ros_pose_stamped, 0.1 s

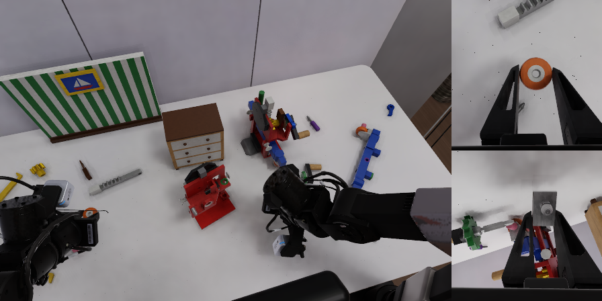R 282 -148 46, 60 8 -80, 26 92 29, 18. L 331 251 68, 64 -21 -74, -29 -96 2, 29. Camera 58 25 663, 51 -13 -85, -26 -97 0
right_pose: {position: {x: 0.2819, y: -0.1480, z: 0.0455}, orientation: {x: 0.171, y: 0.933, z: 0.098, w: 0.302}}
right_gripper: {position: 0.0182}
left_pose: {position: {x: 0.3313, y: 0.2509, z: 0.0685}, orientation: {x: 0.924, y: -0.134, z: 0.353, w: 0.063}}
left_gripper: {position: 0.0291}

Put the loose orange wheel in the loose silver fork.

right_pose: {position: {x: 0.2799, y: -0.1465, z: 0.0514}, orientation: {x: 0.213, y: 0.925, z: 0.130, w: 0.288}}
right_gripper: {position: 0.0000}
left_pose: {position: {x: 0.3210, y: 0.2257, z: 0.0856}, orientation: {x: 0.909, y: -0.179, z: 0.366, w: 0.086}}
left_gripper: {position: 0.0000}
